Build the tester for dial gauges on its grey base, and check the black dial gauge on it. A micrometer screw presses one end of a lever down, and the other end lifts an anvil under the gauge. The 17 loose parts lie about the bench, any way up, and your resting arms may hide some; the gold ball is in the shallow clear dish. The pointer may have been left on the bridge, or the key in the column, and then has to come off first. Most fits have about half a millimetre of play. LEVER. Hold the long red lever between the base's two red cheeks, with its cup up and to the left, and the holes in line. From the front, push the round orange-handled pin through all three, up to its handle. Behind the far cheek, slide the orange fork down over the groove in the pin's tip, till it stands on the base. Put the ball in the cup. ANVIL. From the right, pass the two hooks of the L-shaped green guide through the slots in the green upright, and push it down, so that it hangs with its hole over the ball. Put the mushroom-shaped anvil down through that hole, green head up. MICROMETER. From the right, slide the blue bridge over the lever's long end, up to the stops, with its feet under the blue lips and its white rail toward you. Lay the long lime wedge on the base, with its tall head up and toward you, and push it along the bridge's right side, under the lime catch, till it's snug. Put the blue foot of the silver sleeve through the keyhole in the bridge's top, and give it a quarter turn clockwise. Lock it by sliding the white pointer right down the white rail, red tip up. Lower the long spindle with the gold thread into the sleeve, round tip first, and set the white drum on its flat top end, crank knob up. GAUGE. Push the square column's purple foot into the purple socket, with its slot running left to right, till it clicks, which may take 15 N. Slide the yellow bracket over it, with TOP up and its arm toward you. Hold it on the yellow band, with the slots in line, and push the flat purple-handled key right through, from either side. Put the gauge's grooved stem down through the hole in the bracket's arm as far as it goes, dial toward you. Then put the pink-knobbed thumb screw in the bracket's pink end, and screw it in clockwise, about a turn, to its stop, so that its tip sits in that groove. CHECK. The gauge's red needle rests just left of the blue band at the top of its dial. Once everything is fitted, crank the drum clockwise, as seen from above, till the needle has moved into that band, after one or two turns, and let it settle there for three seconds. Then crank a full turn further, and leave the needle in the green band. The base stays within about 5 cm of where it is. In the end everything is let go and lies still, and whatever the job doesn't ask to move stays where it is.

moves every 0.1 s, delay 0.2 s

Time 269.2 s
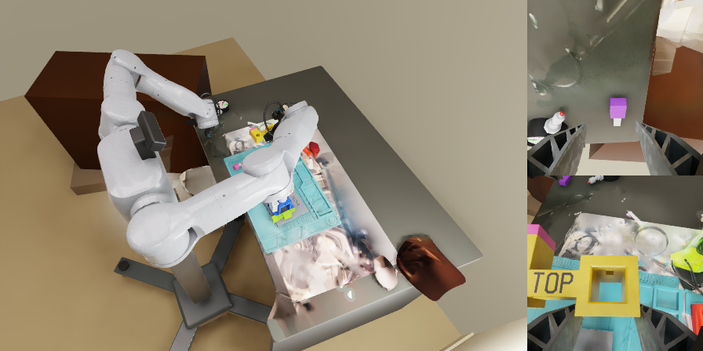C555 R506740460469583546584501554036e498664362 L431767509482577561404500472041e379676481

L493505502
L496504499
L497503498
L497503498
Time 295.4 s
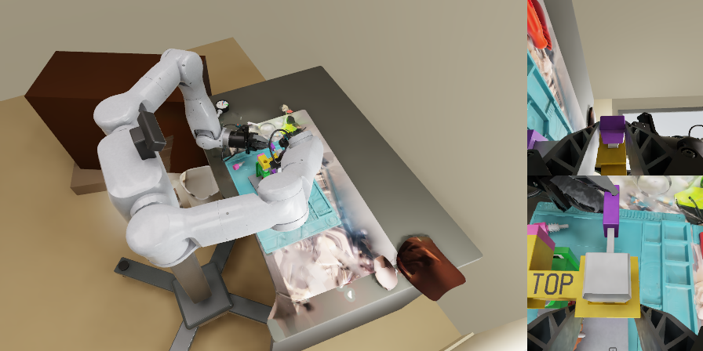C555 R513750435477587545589500546036e507660340 L506743451597500477500400498019e431667474

L504500492
L504500492
L503500493
L503500494
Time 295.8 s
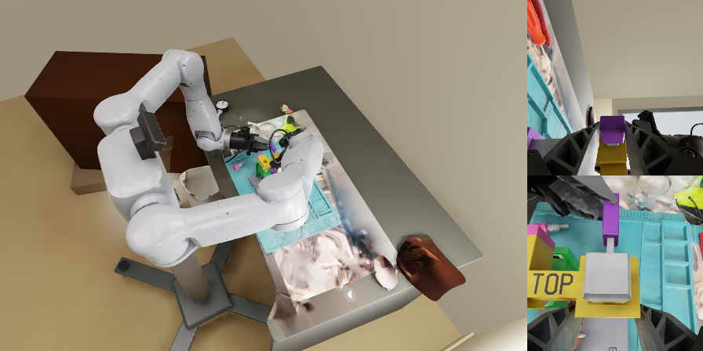C555 R513750435477587545589500546036e507660340 L507743449597500477500400498019e432667474

L504500493
L503500493
L503500494
L503500493
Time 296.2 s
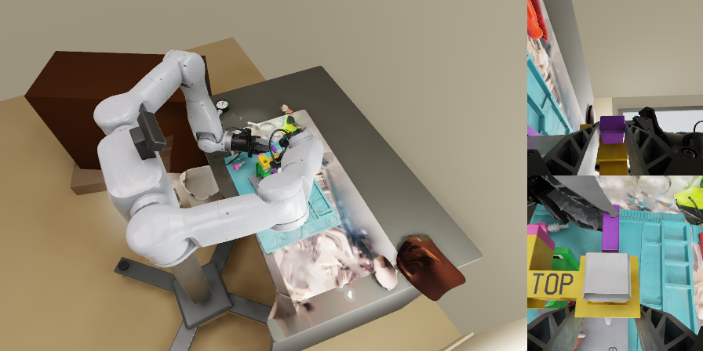C555 R513750436477587545589500546036e507660340 L508743446597500477500400498019e433668473

L503500494
L502500495
L502500496
L502500496
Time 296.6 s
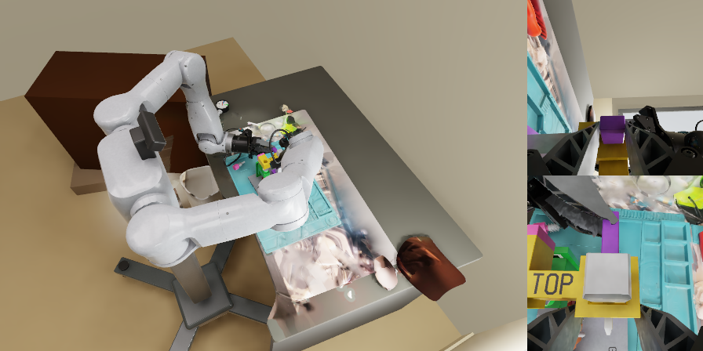C555 R513750435477587545589500546036e507660340 L509743445597500478500400498019e433668473

L501500496
L501500496
L501500496
L501500496
L501500496
R499500500500500500514 L501500496500500500514
R499500500500500500513 L501500496500500500513
R500500500500500500510 L501500497500500500509
R503501499
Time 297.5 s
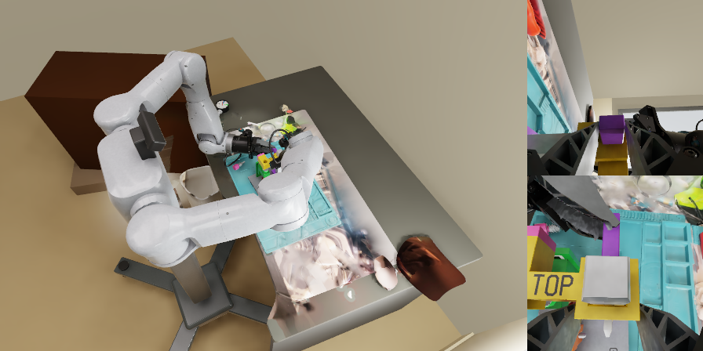C555 R513750436477586545589500546042e507660340 L509743444597500477499400498025e434668472

R502501499
R502501499
R504492495 L489501503
R507483490 L478501506
R513473489501502502500 L473500515497497501540
R517468489502504504500 L475498522494494501540
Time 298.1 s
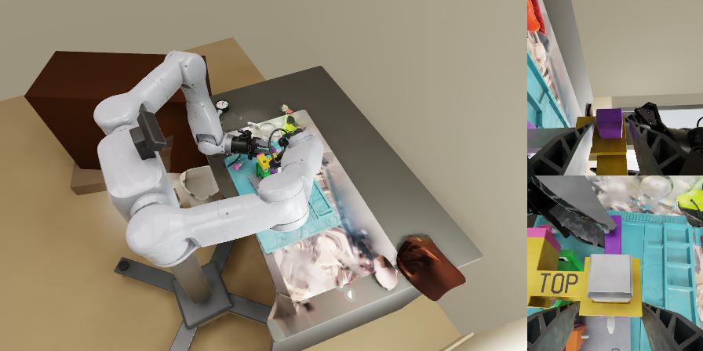C555 R513748435476586545589500547047e507659339 L507743444597500477500400498030e433668473

R516473492503504504500 L482496520494494500531
R518472494504507506500 L489495519493492500520
R520470496505509510500 L493495520490489500512
R519476497504507508500 L495495516492491499506e478503509
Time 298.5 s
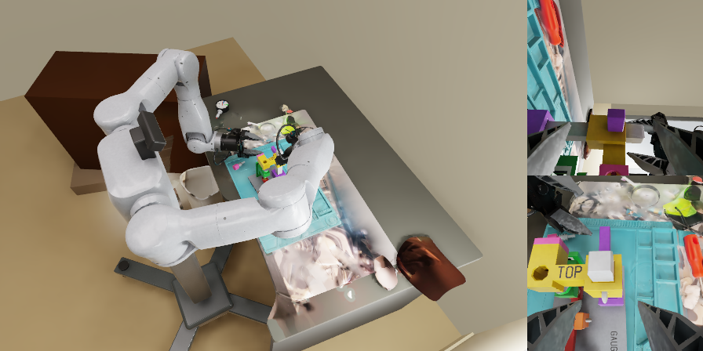C555 R517738431473583548590505543047e507655334 L498744451599501484502400506074e427668476

R520477497504507508500 L495495515491491499500e476503509
R519473496505509511500 L492498520488488501500
R517480496504508508500 L493499514491491501500
R517481496504507508500 L494498514492491501500
